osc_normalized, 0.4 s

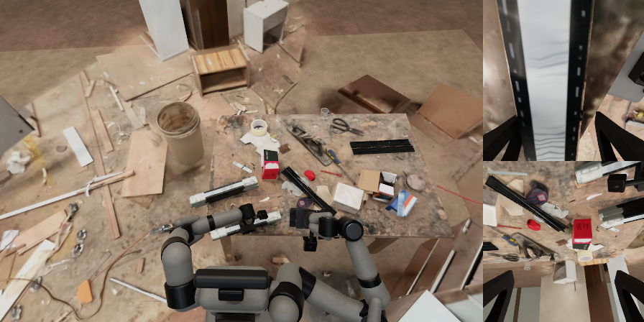R 274 -251 378, 54 2 -84, 1 100 3, 89. L 353 -23 15, -1 -1 -100, -95 -32 1, 62. Camera -117 -41 1350, 55 3 -84, 2 -100 -2

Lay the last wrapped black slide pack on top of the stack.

[0.000, 0.000, 0.000, 0.000, 0.000, 0.000, -0.98, 0.017, 0.003, 0.044, 0.004, -0.002, 0.003, 0.33]
